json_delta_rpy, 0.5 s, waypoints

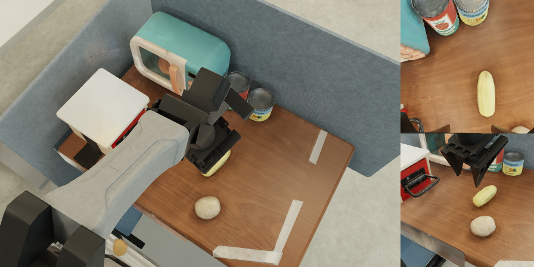R 298 24 84, 39 0 -92, -23 -97 -10, 60. Camera 67 -134 747, 38 23 -90, 53 -85 0

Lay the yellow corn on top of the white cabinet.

{"arm": {"position": {"x": -9.0, "y": -19.1, "z": -3.1}, "rotation": {"roll": -5.9, "pitch": 2.9, "yaw": -0.7}, "grip": 0.82}}
